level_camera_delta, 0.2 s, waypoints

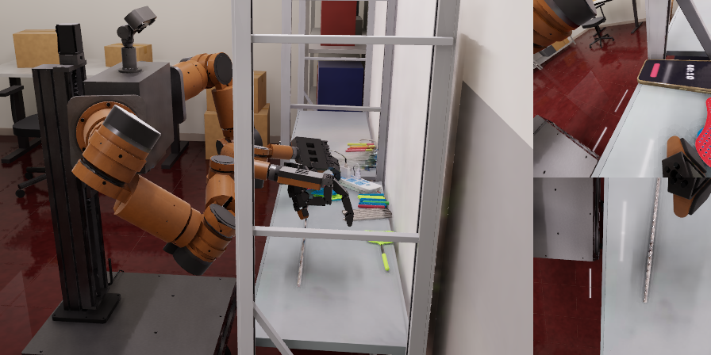R 142 710 1607, 0 100 1, -71 -1 70, 111, tips -96 -59 161, -148 -175 146, -124 -197 143, -37 -90 43, -19 -109 35. L 162 812 2181, -33 84 44, 56 -20 81, 131, tips -94 53 164, -165 192 134, -141 216 130, -36 90 44, -18 109 35. Camera 851, 0 34 94, 100 0 0

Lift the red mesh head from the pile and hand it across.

R500500500500500500499t500500500i500500500m500500500r500500500l500500500 L501499499502503498499t500500500i500500500m500500500r500500500l500500500
